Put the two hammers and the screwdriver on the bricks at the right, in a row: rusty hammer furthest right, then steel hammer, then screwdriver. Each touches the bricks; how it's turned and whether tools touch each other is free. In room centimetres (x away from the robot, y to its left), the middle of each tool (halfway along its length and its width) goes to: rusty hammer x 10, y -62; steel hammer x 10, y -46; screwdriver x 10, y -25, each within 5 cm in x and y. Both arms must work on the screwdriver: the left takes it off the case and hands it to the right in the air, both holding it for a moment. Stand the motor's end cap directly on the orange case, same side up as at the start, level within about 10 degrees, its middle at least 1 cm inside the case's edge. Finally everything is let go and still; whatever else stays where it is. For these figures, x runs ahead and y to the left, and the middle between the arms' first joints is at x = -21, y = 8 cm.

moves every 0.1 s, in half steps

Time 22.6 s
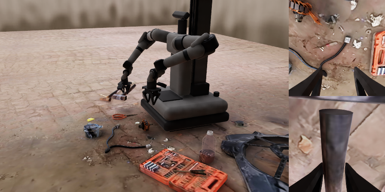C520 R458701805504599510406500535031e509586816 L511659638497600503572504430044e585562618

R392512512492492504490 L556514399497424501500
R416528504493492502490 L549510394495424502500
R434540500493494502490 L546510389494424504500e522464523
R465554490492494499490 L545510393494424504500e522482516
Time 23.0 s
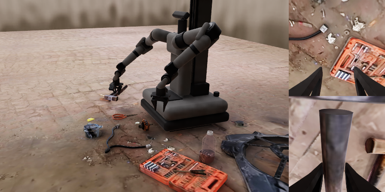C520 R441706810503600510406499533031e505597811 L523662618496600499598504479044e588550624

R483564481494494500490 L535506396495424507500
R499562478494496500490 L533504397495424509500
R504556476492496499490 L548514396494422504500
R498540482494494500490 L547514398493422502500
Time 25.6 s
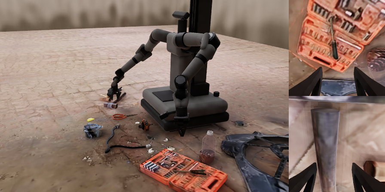C520 R438718808501600507405499532050e504608805 L547669562507598483524515596044e586563619

R514510497
R507486498 L512522491502500501500
R503462499 L521544482504498501500
R497434508 L537572475506494502500
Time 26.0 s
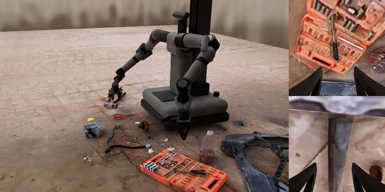C520 R441715805502600503404501529050e505605807 L550675558506599484522514597044e585568618

R492416516506504500500 L539586474508494503500
R485398505504500501500 L546596472509494503500
R486392493501498503500 L549602471509494503500
R486394486499496502500 L542602477508496503500
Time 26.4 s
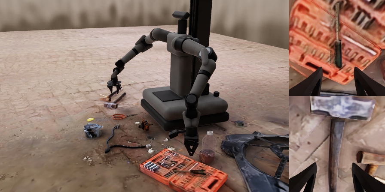C520 R438696801500600501403500525050e505591813 L559692550503599488516511598044e583584617

R487396483500496500500 L534602487508496503500
R491412484500496500500 L520592497508498503500
R490428486500498500500 L514582503506500500500
R497462501 L502568507
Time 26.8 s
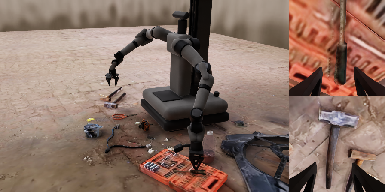C520 R435680795498600498402499519050e506581815 L564708546503600491514509599044e579603620

R503486510503504497500 L496558511
R508500513503506497500 L494542511
R508500513503506497500 L493530508
R506500513503506497500 L492516504
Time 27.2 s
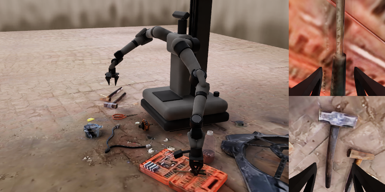C520 R435679795499600498402499519050e506580815 L564716547503600492514508599044e574613623

R506500513505506498500 L495508507
R505500510 L496502505
R503500503 L499502504
hold
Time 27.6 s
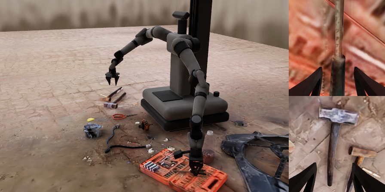C520 R436679796500600500402500521050e506580815 L564716547502600492514507599044e573613623

hold
hold
hold
hold
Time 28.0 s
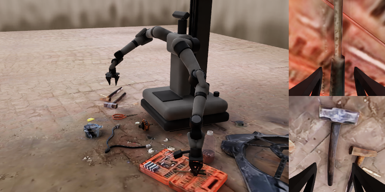C520 R436679796500600500402500521050e506580815 L564716547503600492515507599044e573613623

L497500501500500500460
L497500501500500500460
L499500496497500501471
L501500496497500501482
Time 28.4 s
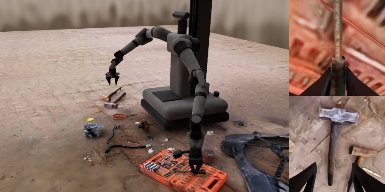C520 R436679796500600500402500522050e506580815 L563716548502600493515507599020e573613623

L499500497497500501482
L503500499500500500482
L502480501
L498464506
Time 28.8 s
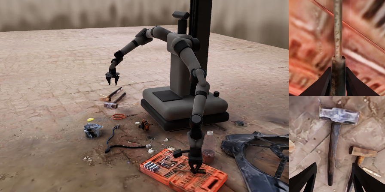C520 R436679796500600500402500522050e506580815 L563716550502600494515505599020e575609622

L496434505
L493410502494498498490
L492408504494498500490
L494420506494500500490
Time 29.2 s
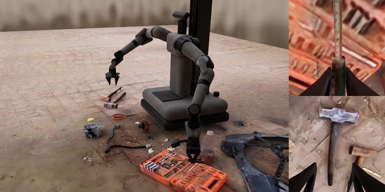C520 R436679796500600500402500522050e506580815 L561703555501600494515506599020e580592618

L501456503
L503480497
L502492494
L504494495
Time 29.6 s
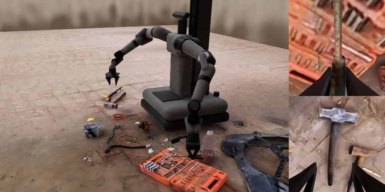C520 R436679796500600500402500522050e506580815 L560699555502600493515507599020e582587617

L503496497
L503496497
L501496496
L501496498
hold
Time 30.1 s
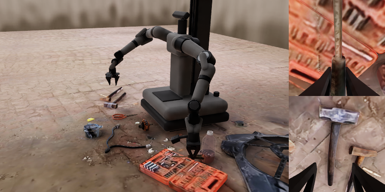C520 R436679796500600500402500522050e506580815 L561699555502600492515507599019e582586617

hold
hold
hold
R500500500500500500505 L483488524502502505490
R500500500500498500505 L464474547505506510490
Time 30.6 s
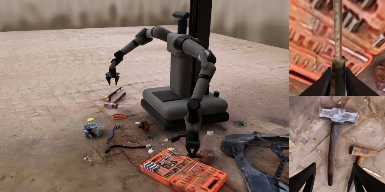C520 R436679796500600500402500521053e506580815 L559698559500600494516506599019e583583617

L442454566507510517490
L435440574505512521490
L425442584506514525490
L421450589507516528490
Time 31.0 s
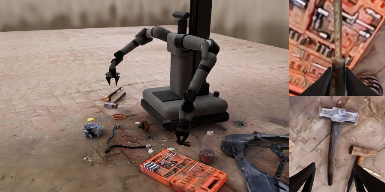C520 R436679797500600500402500521055e506580815 L545688577484599501524503597019e586570618

L420462597510518531490
L419468600511520534490
L418474602512520536490
L418476604512520536490
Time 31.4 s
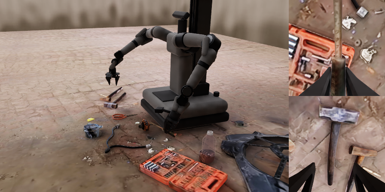C520 R436679797500600501402500521055e506579815 L528683598461591513537503593019e587565620

R499500497498500499500 L418478604515520535490
R499500496 L417478606518522534490
R504498472486498503500 L416480610519522535490
R510496448477496504500 L415482618522522533490
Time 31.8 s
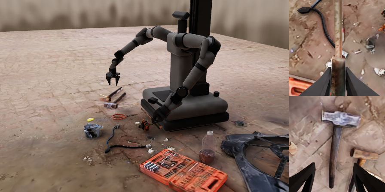C520 R437679793500600495402501521055e507579815 L511678620444577530550502587019e587569619

R517494417463492508500 L417484617522522533490
R525494394454490511500 L414480614522522533490
R533494380447488511500 L411476612524522534490
R535494374444488507500 L411474617525522532490
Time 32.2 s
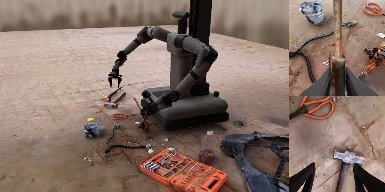C520 R442677771496592462401500513055e509577817 L494674642434557550561502579019e583581618

R533492374442490507500 L415478618527524531490
R535490372440490506500 L418478615528522529490
R537492369441490504500 L418480611528520527490
R536492364439490504500 L418478615530522528490
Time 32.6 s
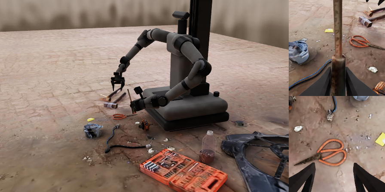C520 R450675745498569428400500503055e509585816 L477670665435532569572500569019e576600621

R534490365438490501500 L418478611530522528490
R530488369439492499500 L420478609529520525490
R532486369441490498500 L433480591525516520490
R534486372441490498500 L445480576522514516490
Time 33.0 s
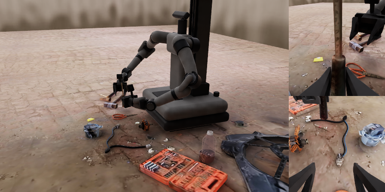C520 R457673719505535406400501495055e509604811 L463666685441508581581499559019e567619629

R528488393450492497500 L470488536511506510490
R523490413460494498500 L490496511504502506490
R509490452477498500500
R499492485491500501500 L499500496
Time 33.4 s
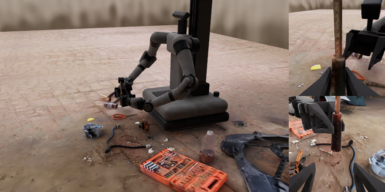C520 R462672704509513401400502491055e512620804 L461665689443504582582499557019e564622633

R494492500 L499500496
R493494502
R493494502
R493494502
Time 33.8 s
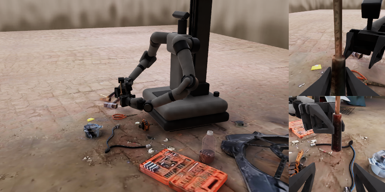C520 R461672705509513401400501491055e512620803 L461665688443503582582500557019e564623633

R496496501
hold
hold
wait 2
R501502479
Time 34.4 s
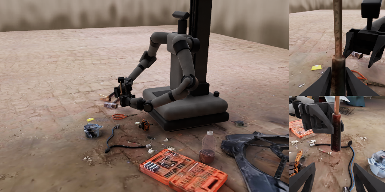C520 R461672705509512401400500491055e511620803 L461665688443503582582500557019e564623633

R502504458
R503506437
R501512428
R504518431504502495500
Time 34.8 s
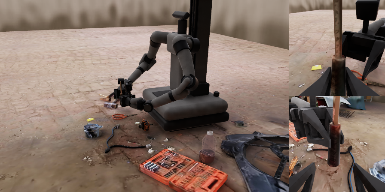C520 R461671693510510401401498490055e510624797 L461665688443503582582500557019e564623633

R503518437504502495500
R502516454506502496500
R501516467506502496500
R500516483506502496500
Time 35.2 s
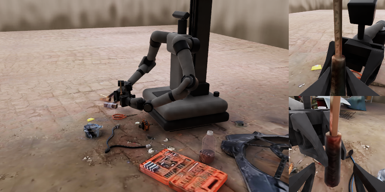C520 R462672685510510401401498490055e510628792 L461665688443503582582500557019e564623633

R500516494506504496500
R499516497506504496500
R501516498506502496500
R503516499506500496500
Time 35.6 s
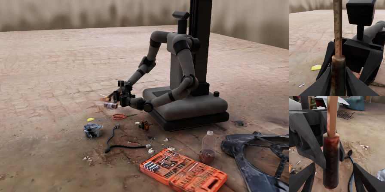C520 R461672684509510401400498491055e510628792 L461665688443503582582500557019e564623633

R503516499506500496500
R503510499
R502506501
hold
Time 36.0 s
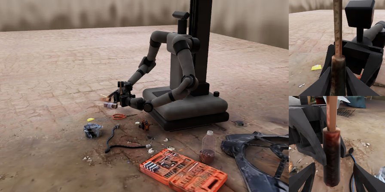C520 R462673684509512401400500491055e510628792 L461665688443503582582500557019e564623633

hold
hold
R500500500500500500460
R500500500500500500460
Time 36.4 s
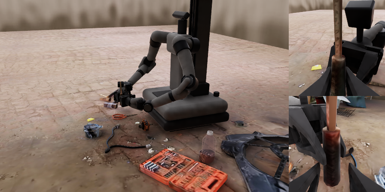C520 R462673684509512401400500491032e510628792 L461665688443503582582500557019e564623633

R500500500500500500460
R497502501500502500477
R497502501500502500477
R497500501500500500477
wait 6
L499500502500500500540
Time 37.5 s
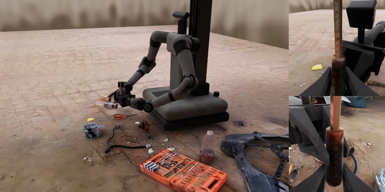C520 R462674684509512401400500491023e510628792 L461665688443503582582500557023e564623633

L499500502500500500540
L500500500500500500540
R508496496 L500500500500500500540
R506496496 L499500502500500500530
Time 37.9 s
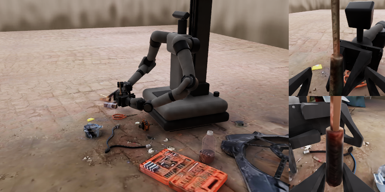C520 R461674685508512401400500492023e510628792 L461665688443503582582500557081e564623633

R504496495 L500500500500500500515
hold
hold
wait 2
R500498523502500501490 L508500490
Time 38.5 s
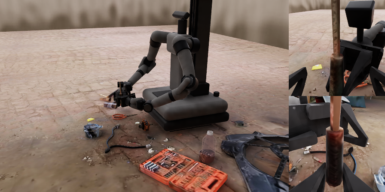C520 R462673684509512401400500491023e510627793 L461665688443503582582500557089e565622632

R498496548 L516500478
R495506585515506501490 L524500462499498497500
R495512607525510503490 L527500454
R496522622542518502490 L510502455495488496500
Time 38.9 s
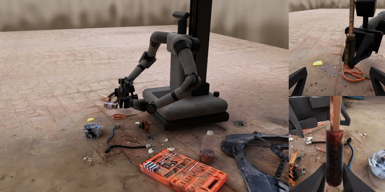C520 R461674700504524403400500496023e511617803 L465666681441505581581500559089e568620630

R499536632556522499490 L492508457489478494500
R504544637565522498490 L468516465485466488500
R495540638568524499490 L455526471483458483500
R495534637568524495490 L446526478483454481500
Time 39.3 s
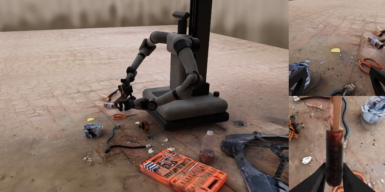C520 R463683727492565424401502512023e510596815 L458671674423520561562499578089e569618628

R497532637567526492490 L439522480484454479500
R495532637567526490490 L438520484487454478500
R499532633565524485490 L436518483489452479500
R498530629564524483490 L435520485493452478500
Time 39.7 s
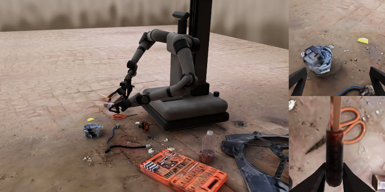C520 R465691755491594467405502531023e510586817 L446677669412539529531501595089e562621633

R499530627562524482490 L437522486496452475500
R500534617556524480490 L437526479497450473500
R500540611553522477490 L433520474498450476500e458590610
R500552583541516481490 L435518479502452477500e465614662
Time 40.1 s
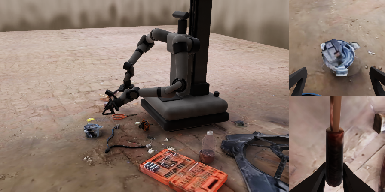C520 R467700781505599509411500546023e507592813 L433681661417555494495504600089e551632648

R493560555528512487490 L451532499509452476500
R498570523513508492490 L462536522513462477500
R500578506503504497490 L463520502511468483500
R506572496 L477504494506482494500
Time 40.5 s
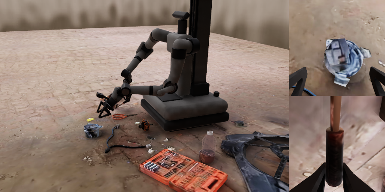C520 R467713788511597520414499551023e505604808 L425686662428566479472500596089e541641674

R501564492 L493504502503494497500e488502540
R491546484493498502490 L503506497e500506534
R490532486495498502490 L506506500
R490516488495498502490 L500498500
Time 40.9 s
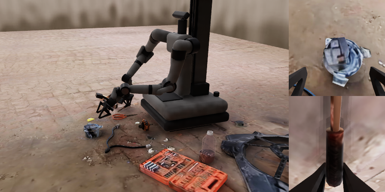C520 R467721788512597521414499551023e506610804 L425687663429567478470500595089e540641680

R491508488495498502490 L500500494
R493506491495498502490 L502500494
R493504491495498502490 L503502497
R492504493495498502490
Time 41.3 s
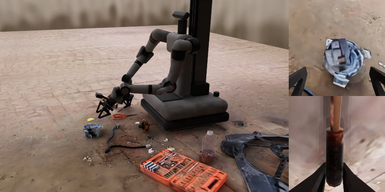C520 R467721787511597520414500551023e506610804 L425687662429567478470500595089e539641679

R492504493495498502490
R494502498
R496502499
hold
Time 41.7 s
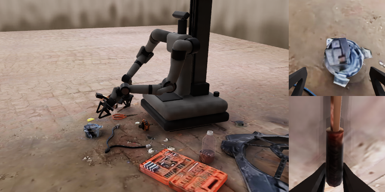C520 R466722787511598519413500550023e506610804 L425687662430567477470500595089e540641680

hold
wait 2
R501500498500500500522
R501500498500500500522
R501500498500500500519
